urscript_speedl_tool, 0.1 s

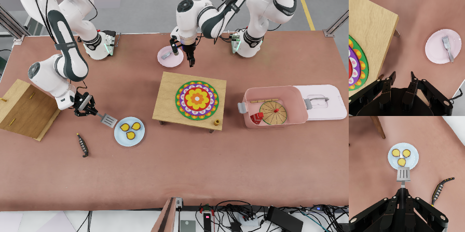R -471 903 355, 27 95 -13, -43 0 -90, 20. L 73 865 654, 11 99 -4, -25 7 97, 50. Camera 1046, -2 94 34, 100 2 0

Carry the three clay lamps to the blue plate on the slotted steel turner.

speedl(in_tool([0.000, 0.000, 0.000, 0.00, 0.00, 0.00]), a=5) # right
rq_move(255) # right
speedl(in_tool([-0.028, -0.119, -0.032, 0.00, 0.06, 0.21]), a=5) # left
rq_move(112) # left
